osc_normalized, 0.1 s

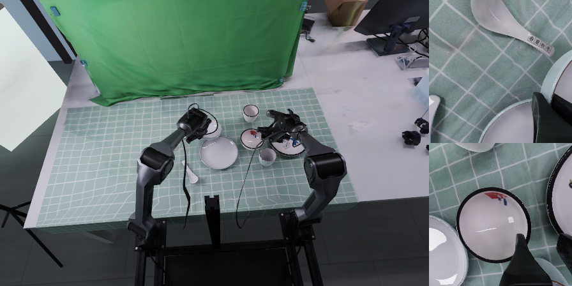R 362 -226 86, 26 15 -95, -24 -95 -21, 41. L 409 82 67, 23 2 -97, 67 -73 14, 6. Camera -194 25 1022, 51 -1 -86, -6 -100 -2

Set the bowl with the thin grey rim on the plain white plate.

[0.000, 0.000, 0.000, 0.000, 0.000, 0.000, 0.18, -0.047, -0.012, 0.016, 0.001, -0.004, -0.021, 1.00]
